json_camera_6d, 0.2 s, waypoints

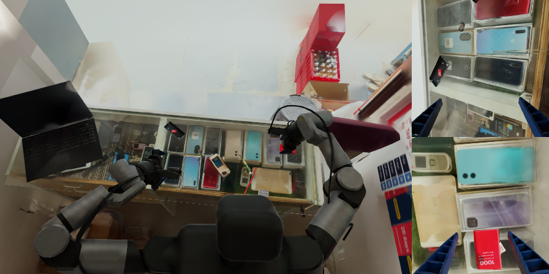R 367 43 1212, -19 39 90, 15 -90 42, 68. L -184 127 1091, 29 -5 96, -3 100 6, 101. Camera 1172, -2 -43 -90
{"right": {"position": [0.367, 0.043, 1.212], "rotation": [-0.971, -0.213, -0.109, 0.151, -0.897, 0.416], "gripper": 0.068}, "left": {"position": [-0.184, 0.127, 1.091], "rotation": [0.957, 0.046, -0.285, -0.031, 0.998, 0.059], "gripper": 0.101}}

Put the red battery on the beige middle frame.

{"right": {"position": [0.389, 0.043, 1.228], "rotation": [-0.976, -0.178, -0.126, 0.109, -0.898, 0.427], "gripper": 0.069}, "left": {"position": [-0.184, 0.127, 1.091], "rotation": [0.957, 0.047, -0.285, -0.031, 0.998, 0.060], "gripper": 0.101}}
